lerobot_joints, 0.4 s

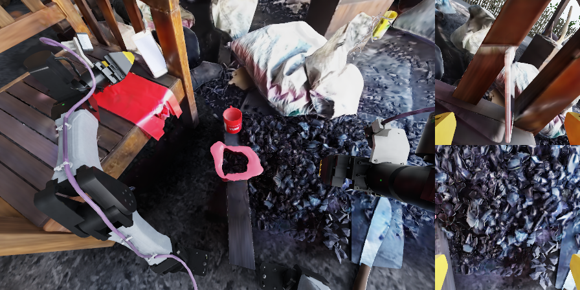R joints -13 76 97 -83 -6 -11, 269 -234 319, 47 -1 -88, -2 -100 0, 93. L joints 38 115 110 2 63 -27, 510 393 401, 90 -43 -2, -36 -79 50, 84. Camera 102 21 700, 45 14 -88, 16 -98 -7
{"right_j1.pos": -13.4, "right_j2.pos": 76.0, "right_j3.pos": 96.5, "right_j4.pos": -83.3, "right_j5.pos": -5.6, "right_j6.pos": -11.0, "right_grip.pos": 100, "left_j1.pos": 37.8, "left_j2.pos": 115.3, "left_j3.pos": 109.9, "left_j4.pos": 2.2, "left_j5.pos": 63.1, "left_j6.pos": -27.0, "left_grip.pos": 90}

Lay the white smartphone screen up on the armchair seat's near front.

{"right_j1.pos": -13.4, "right_j2.pos": 76.0, "right_j3.pos": 96.5, "right_j4.pos": -83.3, "right_j5.pos": -5.6, "right_j6.pos": -11.0, "right_grip.pos": 100, "left_j1.pos": 33.8, "left_j2.pos": 120.2, "left_j3.pos": 113.8, "left_j4.pos": 5.8, "left_j5.pos": 61.2, "left_j6.pos": -29.1, "left_grip.pos": 64}
